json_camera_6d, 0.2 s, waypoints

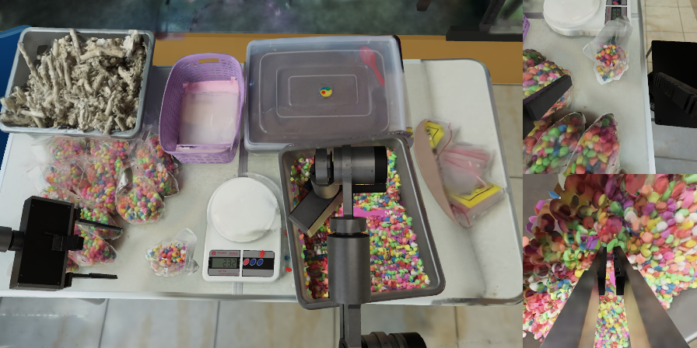R 146 73 915, 19 27 94, 65 -75 9, 7. L -301 159 882, 71 23 66, 3 93 -36, 91. Camera 964, -8 -36 -93
{"right": {"position": [0.146, 0.073, 0.915], "rotation": [-0.733, -0.598, 0.324, 0.652, -0.753, 0.086], "gripper": 0.007}, "left": {"position": [-0.301, 0.159, 0.882], "rotation": [0.700, -0.275, -0.660, 0.028, 0.933, -0.359], "gripper": 0.091}}

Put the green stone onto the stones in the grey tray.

{"right": {"position": [0.147, 0.075, 0.919], "rotation": [-0.726, -0.602, 0.331, 0.660, -0.746, 0.092], "gripper": 0.002}, "left": {"position": [-0.301, 0.159, 0.882], "rotation": [0.699, -0.274, -0.660, 0.027, 0.933, -0.358], "gripper": 0.092}}
